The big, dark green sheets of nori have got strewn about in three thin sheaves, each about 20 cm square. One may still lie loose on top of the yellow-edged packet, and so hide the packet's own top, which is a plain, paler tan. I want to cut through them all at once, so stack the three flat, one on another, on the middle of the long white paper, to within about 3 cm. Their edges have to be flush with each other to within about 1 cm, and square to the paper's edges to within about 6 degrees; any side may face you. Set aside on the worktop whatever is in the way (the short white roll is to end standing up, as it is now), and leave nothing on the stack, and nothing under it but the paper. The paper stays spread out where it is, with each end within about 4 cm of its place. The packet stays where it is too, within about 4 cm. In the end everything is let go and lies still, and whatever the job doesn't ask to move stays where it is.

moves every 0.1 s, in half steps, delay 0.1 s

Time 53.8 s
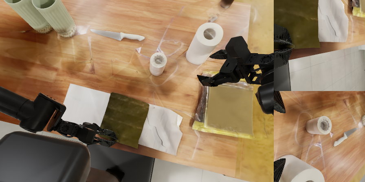C576 R561669318448577537558500581095e586594212 L473708242571567477469499405009e358620284

hold
hold
hold
hold
hold
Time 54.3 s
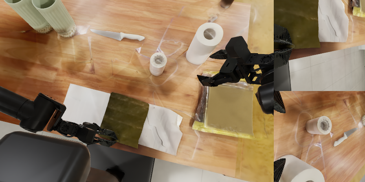C576 R561669318448577537558500581095e586594212 L473708242571567477469499405009e358620284

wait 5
L500500500500500500518
L500500500500500500518
L500500500500500500515
L500500500500500500506
hold
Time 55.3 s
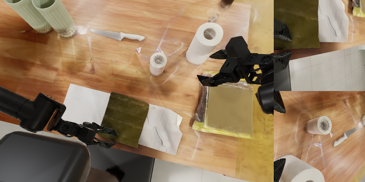C576 R561669318448577537558500581095e586594212 L473708242571567477469499405025e358620284

hold
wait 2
L500484500
L500468500
L494434508502498500500
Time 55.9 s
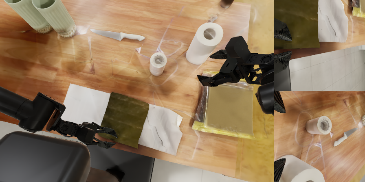C576 R561669318448577537558500581095e586594212 L473706242570567477469499405025e356619283

L485410516502496500500
L461406542501488498500
L437416569503482497500
L422426583502478500500
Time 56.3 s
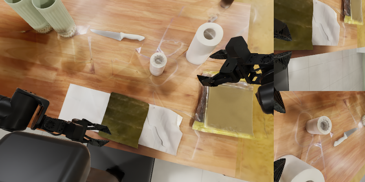C576 R561669318448577537558500581095e586594212 L466690247572567480474499403025e345609273

L418428586502476500500
L426434584504476499500
L431438579504478499500
L452456557504484499500
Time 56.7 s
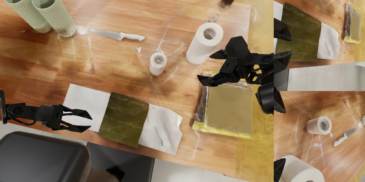C576 R561669318448577537558500581095e586594212 L450676262574567490489498401025e328604241

L471472540504488499500
L487486515
L496496507
hold
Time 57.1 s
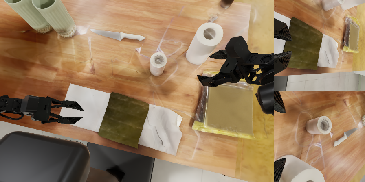C576 R561669318448577537558500581095e586594212 L444671269574567496495500400025e326605229

hold
L502504500500508502505
L504508499501514504505
L509514504502530510500
L514520505503546512500
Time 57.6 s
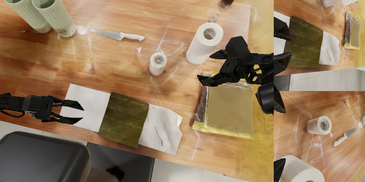C576 R561669318448577537558500581095e586594212 L445673268572568490487499401029e327604235

L517526510508556515500
L516534508508562517500
L519534510510564514500
L519534510510564514500
